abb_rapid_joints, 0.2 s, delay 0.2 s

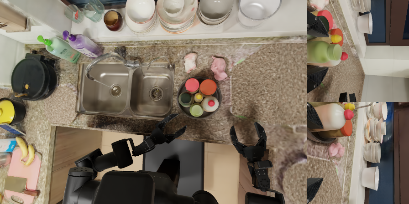R joints 77 -32 -34 -126 -44 -19 16, 288 -405 172, 94 24 -26, 25 -97 0, 93. L joints 6 35 -54 -146 13 32 14, 278 -120 209, 62 -76 -17, -77 -63 0, 62. Camera 319 -170 1019, 5 24 -97, 7 -97 -23
T_ROB_R: MoveAbsJ [76.5,-32.4,-34.4,-126.3,-43.9,-18.6,16.3], vmax, fine, tool0;
T_ROB_R: g_MoveTo 92.8;
T_ROB_L: MoveAbsJ [6.0,35.0,-54.4,-146.2,13.2,31.7,14.3], vmax, fine, tool0;
T_ROB_L: g_MoveTo 62.0;

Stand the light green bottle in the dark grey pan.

T_ROB_L: MoveAbsJ [8.8,39.0,-53.4,-148.9,13.4,29.9,14.9], vmax, fine, tool0;
T_ROB_L: g_MoveTo 62.6;
